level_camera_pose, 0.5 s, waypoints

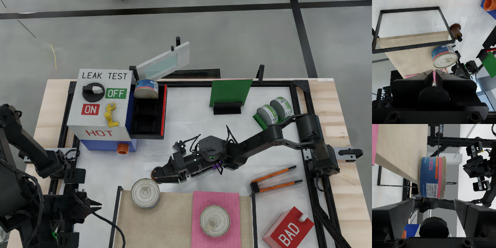R -91 864 235, -93 2 -37, 0 -100 -5, 68. L -235 763 132, 57 81 16, 2 -21 98, 0. Camera 1034, -1 90 43, 100 1 0
R477716309407502463500400495068 L441691283557581516502479598000

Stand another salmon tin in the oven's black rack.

R478717306407500463500400501068 L441691283556581516502480598000
